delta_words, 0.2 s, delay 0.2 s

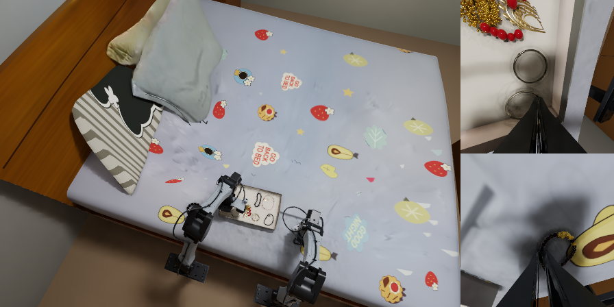R 348 1333 171, 1 100 4, 50 3 -87, 13. L -17 1318 301, 0 96 -29, -25 -28 -93, 3. Camera 1375, 0 90 43, 100 0 0

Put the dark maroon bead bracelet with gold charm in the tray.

R right 0 close 1 L left 4 down 9 near 6 tipnear 1 tipleft 1 close 3
